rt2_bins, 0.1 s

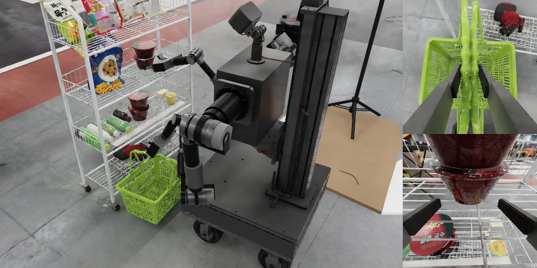R 773 -263 670, 93 -12 -35, -13 -99 1, 82. L 515 123 393, 49 3 -87, 7 -100 1, 22. Base. Camera -426 1234 1505, 42 -71 -56, -86 -51 0

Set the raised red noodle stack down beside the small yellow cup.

0 133 127 125 128 128 128 0 128 128 128 128 128 128 205 128 128 128
